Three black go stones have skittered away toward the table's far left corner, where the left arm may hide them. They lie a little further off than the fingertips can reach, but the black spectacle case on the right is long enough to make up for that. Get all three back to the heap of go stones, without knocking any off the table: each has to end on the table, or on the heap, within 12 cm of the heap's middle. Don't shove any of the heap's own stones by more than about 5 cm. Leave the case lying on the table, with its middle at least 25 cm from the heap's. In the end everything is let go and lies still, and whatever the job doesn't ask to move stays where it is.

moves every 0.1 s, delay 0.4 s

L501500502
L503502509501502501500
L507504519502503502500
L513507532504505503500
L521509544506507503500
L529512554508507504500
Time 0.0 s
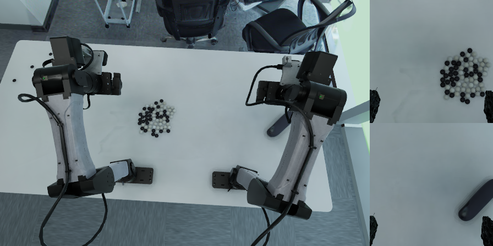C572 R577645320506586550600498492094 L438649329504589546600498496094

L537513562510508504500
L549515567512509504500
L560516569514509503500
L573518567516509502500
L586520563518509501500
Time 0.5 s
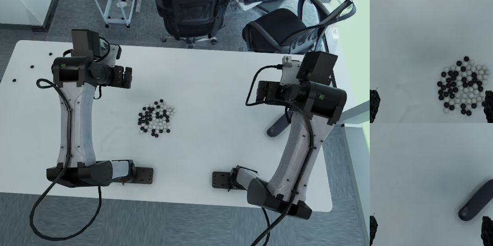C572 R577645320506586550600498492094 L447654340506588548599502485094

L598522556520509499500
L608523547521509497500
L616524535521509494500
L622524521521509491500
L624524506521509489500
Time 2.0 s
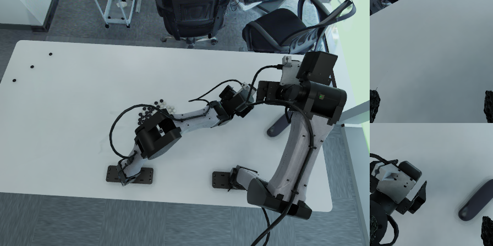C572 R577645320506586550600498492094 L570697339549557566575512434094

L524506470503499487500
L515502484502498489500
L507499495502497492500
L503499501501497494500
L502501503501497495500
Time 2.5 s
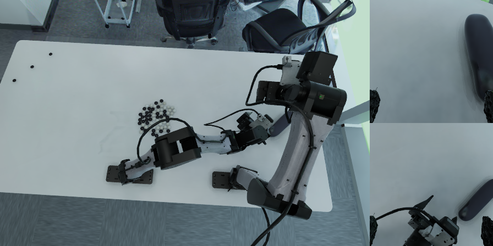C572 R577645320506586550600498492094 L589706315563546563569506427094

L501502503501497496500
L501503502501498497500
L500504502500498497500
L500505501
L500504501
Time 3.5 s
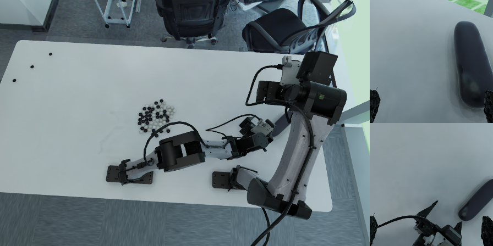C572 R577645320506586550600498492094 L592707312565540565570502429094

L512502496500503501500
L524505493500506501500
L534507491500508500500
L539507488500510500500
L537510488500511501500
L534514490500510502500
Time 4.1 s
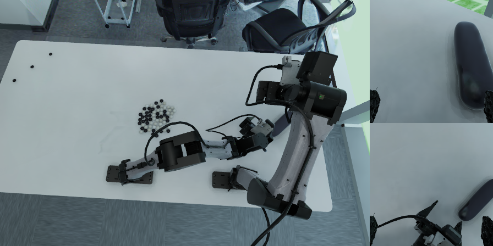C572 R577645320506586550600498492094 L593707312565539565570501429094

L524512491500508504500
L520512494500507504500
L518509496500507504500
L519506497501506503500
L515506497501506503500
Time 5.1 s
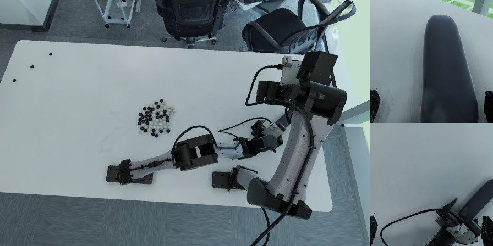C572 R577645320506586550600498492094 L609718311570538560565500424092

L511504500500504504500
L508503500500504504500
L505502499500504504500
L504500499500504504500
L504499499501504503500
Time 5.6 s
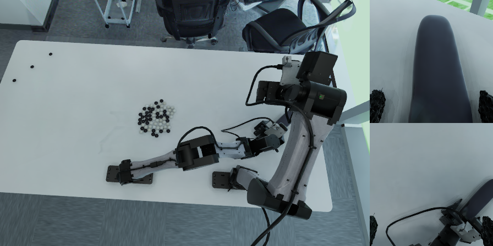C572 R577645320506586550600498492094 L613719312572537559564499423085

L504498499501504503500
L504498499500504503500
L504499500500503502500
L502499500
L500502501
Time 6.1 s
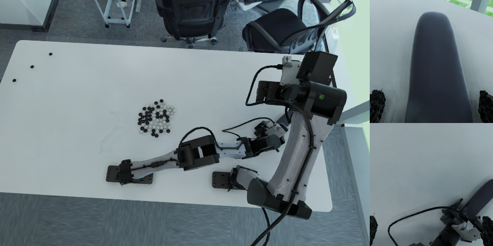C572 R577645320506586550600498492094 L614720311571538559564500423085

L499503501
L499502501
hold
hold
hold
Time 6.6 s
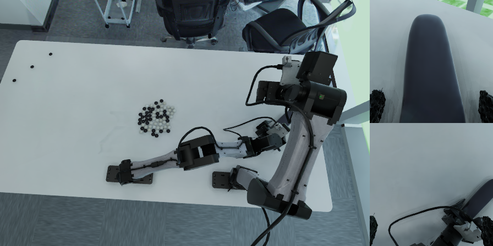C572 R577645320506586550600498492094 L615719311572539557561501421085

L500499500500500499460
L500499500500500499460
L500499500500500499460
L500499500500500500460
L500499500500500500460
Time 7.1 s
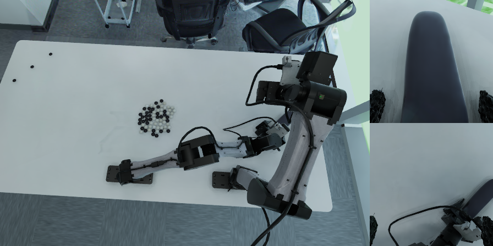C572 R577645320506586550600498491094 L615720311572540556561501421075

L500499501500500499460
L500490500502500498490
L500482501503500496490
L492472499503500496490
L485463498502501496490
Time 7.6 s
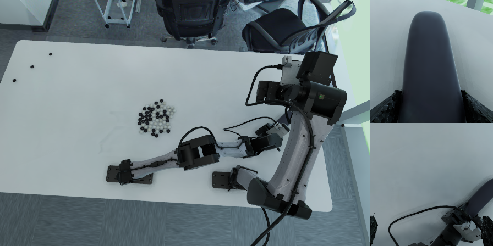C572 R577645320506586550600498491094 L615720311572540556561501421052

L475458498501502498490
L472453500501503497490
L468451503502505495490
L468450504502506493490
L468449504502507491490
L469448504502508490490
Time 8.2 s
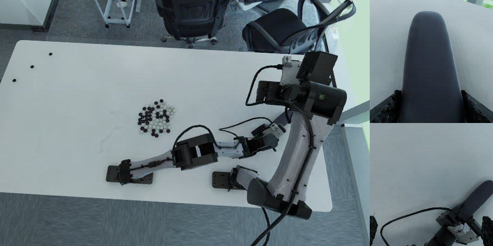C572 R577645320506586550600498491094 L608719310572542556560503420052

L470447503503509490490
L471446502503510489490
L485448500504508488490
L487449499504508488490
L489450498504508488490
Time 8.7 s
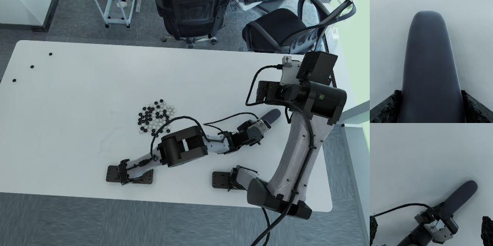C572 R577645320506586550600498491094 L591717313572548550555504417052

L485453497504507490490
L491453500505505489490
L494454500505505489490
L495456498505505489490
L494458498504505490490
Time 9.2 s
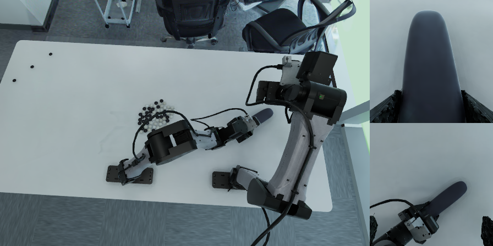C572 R577645320506586550600498491094 L580714314576549543549502413052

L495457499504504490490
L496457500505503490490
L496458499505503490490
L496459499505504490490
L497460500504503490490
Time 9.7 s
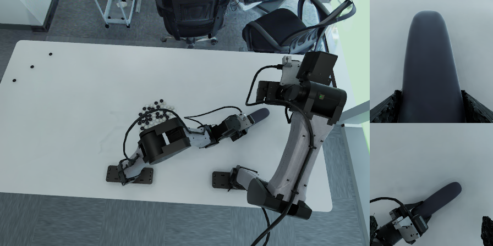C572 R577645320506586550600498491094 L575712315577549540546501411052

L499460500505503490490
L502460499505502490490
L504461498505502490490
L504461498505502490490
L504462498505502490490
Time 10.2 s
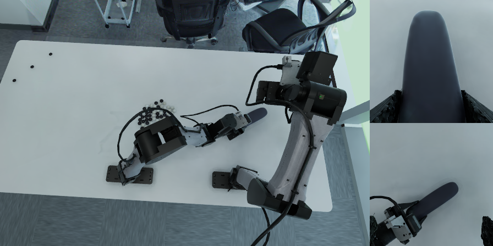C572 R577645320506586550600498491094 L571711315578549539544500410052

L504462498505502490490
L505464499504501491490
L504473500503501493490
L502487499502501496490
hold
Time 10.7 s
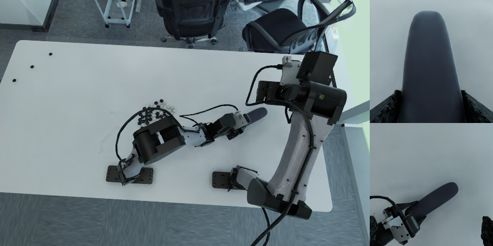C572 R577645320506586550600498491094 L571709315580547538543500410052

L499506499
L499506499
L500505500
L499505500
L500505500
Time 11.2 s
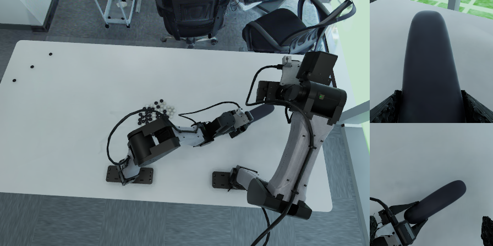C572 R577645320506586550600498491094 L573700315584538539542500409052

L500505500
L499505500
L500505500
L499505500
L498504503499499502490
L495505513499496502490
L488505529499493502490
L480505549499488501490
L470504569499483501490
L462504583499480501490
L452504594499477501490
L438505601499474501490
L422507606498471501490
L406508607498468502490
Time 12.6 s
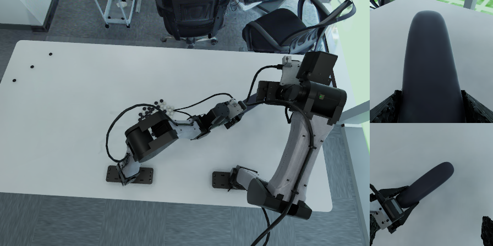C572 R577645320506586550600498491094 L565700330579539548552500415052

L390509606498466501490
L422508570498476501490
L411509566497474501490
L392509565497471500490
L359509572497466499490
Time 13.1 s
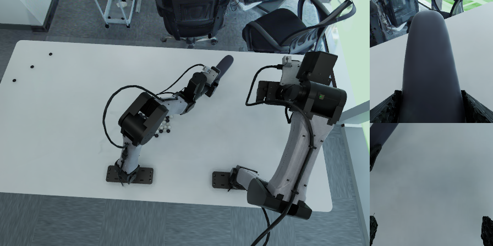C572 R577645320506586550600498491094 L536700373556538573579501439052

L384509553497472499490
L370510544497470499490
L362511532497469499490
L340511525498466499490
L375510514497473498490
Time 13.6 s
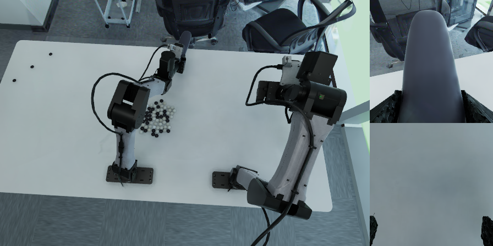C572 R577645320506586550600498491094 L491701403525538589596501473052

L361511501497470498490
L356511488498469498490
L341511475498466498490
L381512476498474498490
L374512461498472498490
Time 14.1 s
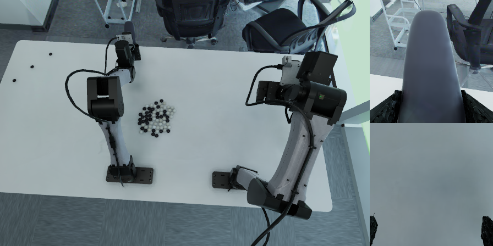C572 R577645320506586550600498491094 L431702415486538591599501515052

L375512451498471498490
L369512439499470498490
L404511452499477497490
L404512439499476497490
L409512434499476497490
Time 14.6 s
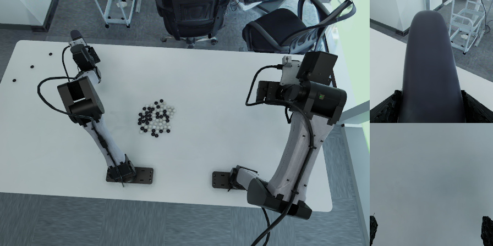C572 R577645320506586550600498491094 L376703405453538580586502550052

L411512430500476498490
L413512424500476498490
L421512422499477498490
L438511433499480497490
L459510453500485498490
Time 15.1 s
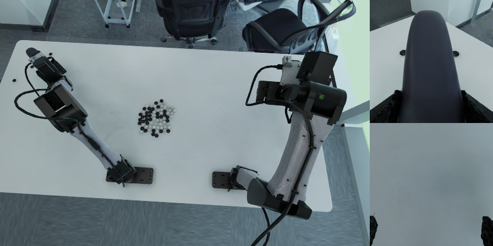C572 R577645320506586550600498491094 L333704381431538562567501574052

L476509474500490498490
L490510492500494498490
L495509499500496498490
L496508499500496498490
L496508499500496498490
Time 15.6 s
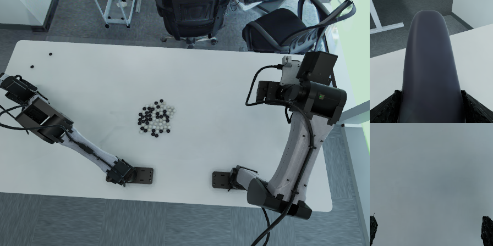C572 R577645320506586550600498491094 L305705353418538542546502589052

L496508499500496498490
L496508499500496498490
L497507499500497498490
L498506500
L499503500
hold
